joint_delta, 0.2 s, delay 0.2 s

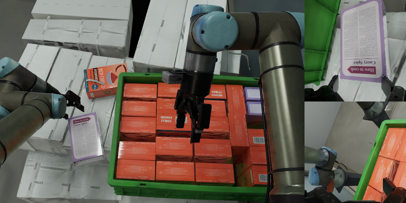R joints 101 -64 53 -34 -83 71, 411 -59 377, -71 -1 -70, 62 46 -64, 88. L joints 97 -70 111 -130 -122 -14, 532 368 93, 4 -52 -86, -36 79 -49, 77. Camera 113 -30 1061, 48 10 -87, 21 -98 0

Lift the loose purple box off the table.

R504540463542542531500 L542494528504420574501
